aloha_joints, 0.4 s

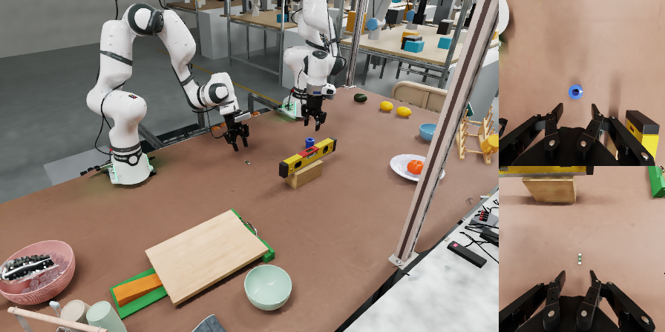R joints 116 16 -39 -142 -32 160 104, 160 -53 69, 38 4 -93, 8 -100 0, 56. L joints -33 -9 -8 -157 -3 147 -131, 300 276 127, -1 1 -100, 100 4 -1, 65. Camera 1270 -850 857, -67 51 -55, 61 79 -1
[-0.573, -0.155, -0.134, -2.742, -0.044, 2.572, -2.286, 0.73, 2.020, 0.285, -0.685, -2.482, -0.563, 2.789, 1.824, 0.62]

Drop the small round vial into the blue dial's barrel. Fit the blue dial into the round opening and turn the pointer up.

[-0.562, -0.147, -0.160, -2.783, -0.055, 2.636, -2.435, 0.73, 2.020, 0.281, -0.685, -2.485, -0.563, 2.789, 1.824, 0.63]
